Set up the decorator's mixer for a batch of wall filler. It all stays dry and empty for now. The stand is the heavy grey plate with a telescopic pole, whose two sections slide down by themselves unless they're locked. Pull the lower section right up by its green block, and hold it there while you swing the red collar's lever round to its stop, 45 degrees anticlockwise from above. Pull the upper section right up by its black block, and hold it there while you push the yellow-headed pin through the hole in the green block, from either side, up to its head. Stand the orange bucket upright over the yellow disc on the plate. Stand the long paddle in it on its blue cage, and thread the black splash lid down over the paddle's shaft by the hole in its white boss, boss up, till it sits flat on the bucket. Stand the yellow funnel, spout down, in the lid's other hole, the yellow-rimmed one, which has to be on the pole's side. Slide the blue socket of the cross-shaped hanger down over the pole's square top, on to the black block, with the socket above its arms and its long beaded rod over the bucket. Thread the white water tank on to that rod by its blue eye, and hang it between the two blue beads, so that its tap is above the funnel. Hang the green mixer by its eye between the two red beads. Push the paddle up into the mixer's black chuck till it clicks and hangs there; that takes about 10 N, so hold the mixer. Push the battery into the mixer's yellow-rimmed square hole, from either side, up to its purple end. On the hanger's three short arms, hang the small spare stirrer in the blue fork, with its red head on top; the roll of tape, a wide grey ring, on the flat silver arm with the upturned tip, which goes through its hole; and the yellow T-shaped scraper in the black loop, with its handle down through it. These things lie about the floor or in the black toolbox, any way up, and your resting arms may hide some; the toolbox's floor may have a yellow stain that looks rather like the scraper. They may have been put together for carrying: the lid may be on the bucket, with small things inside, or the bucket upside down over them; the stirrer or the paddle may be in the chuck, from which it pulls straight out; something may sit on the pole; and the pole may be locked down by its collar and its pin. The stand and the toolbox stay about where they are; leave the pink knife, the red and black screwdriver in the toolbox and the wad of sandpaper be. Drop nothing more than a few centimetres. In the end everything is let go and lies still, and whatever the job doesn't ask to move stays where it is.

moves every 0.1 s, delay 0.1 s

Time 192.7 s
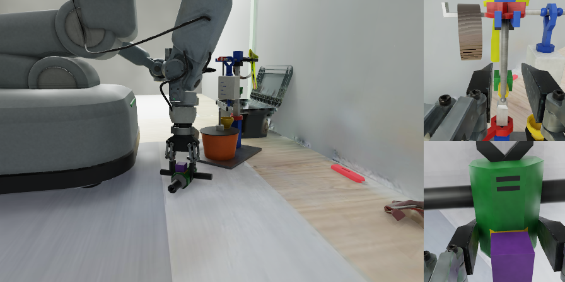C516 R480578418498599484597498474050e513431385 L503500520584501446446499416026e362453559

R499500500500500500460e504497509 L496499502
Re504497509
hold
hold
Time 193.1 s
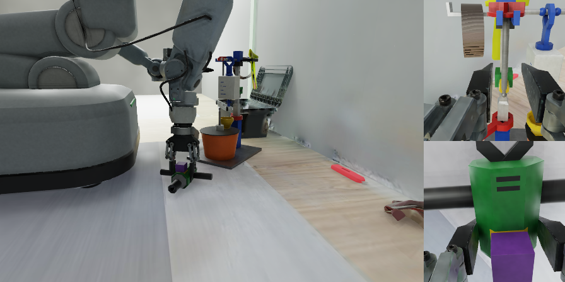C516 R480578418498599484597498475050e514430387 L501500521584501446446499416026e361451559

hold
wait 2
R499488500 L499511490501500502500
R499475500 L497521481503500504500
R502466506505501498490 L493535467503501507500
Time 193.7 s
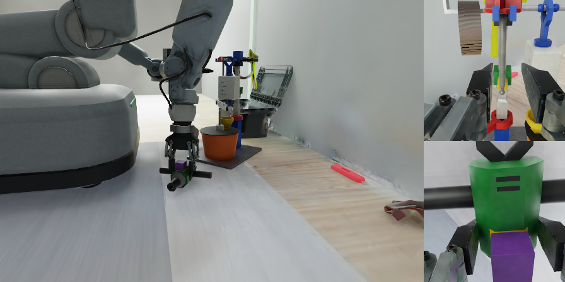C516 R479575418498599484597498474050e515428386 L501503519584503446446500416026e361452557

R504462512510502496490e504467482 L491542460504501508500e496517471
R506461518516503494490e498466472 L491548455504501508500e498520466
R508461523520503492490 L494548456503500508500
R508461523522504491490 L499548456504500508500
